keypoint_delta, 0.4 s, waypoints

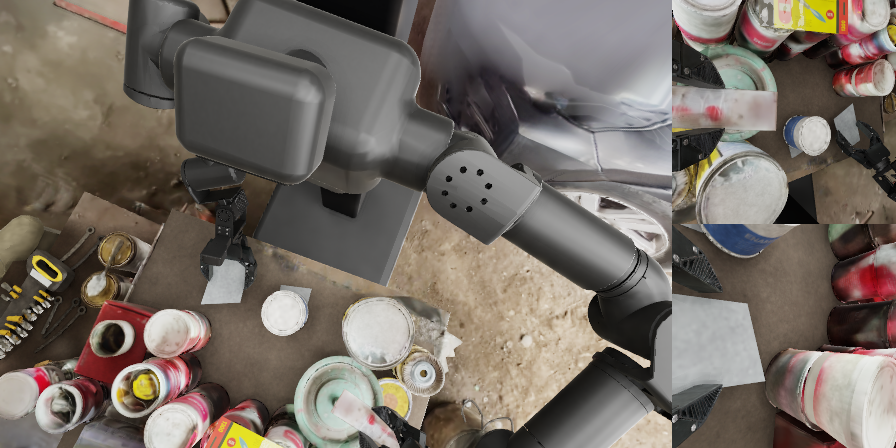R -294 1016 67, -17 70 -69, -98 -3 21, 95. L 68 775 -211, -44 85 28, 53 -1 85, 45. Camera 1069, 0 97 22, 100 0 0

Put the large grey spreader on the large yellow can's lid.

R535368466562496544594501453 L500500500491500485510500515
